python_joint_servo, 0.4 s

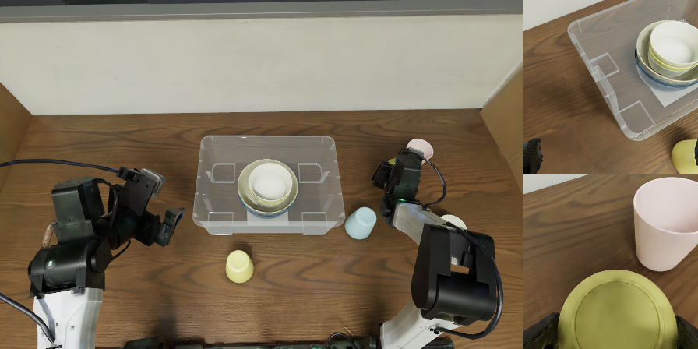R joints -11 105 53 18 12 9, 466 -385 97, 75 -36 -56, -45 -89 -3, 61. L joints 8 60 67 -53 29 27, 290 214 287, 67 -38 -64, -49 -87 0, 92. Camera 21 20 883, 49 -2 -87, -3 -100 1
right.servo_j([-0.197, 1.828, 0.918, 0.315, 0.203, 0.151])
right.gripper.move(0.061)
left.servo_j([0.135, 1.053, 1.167, -0.919, 0.504, 0.466])
left.gripper.move(0.092)

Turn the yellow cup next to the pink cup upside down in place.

right.servo_j([-0.189, 1.858, 0.899, 0.322, 0.210, 0.134])
right.gripper.move(0.057)
left.gripper.move(0.093)
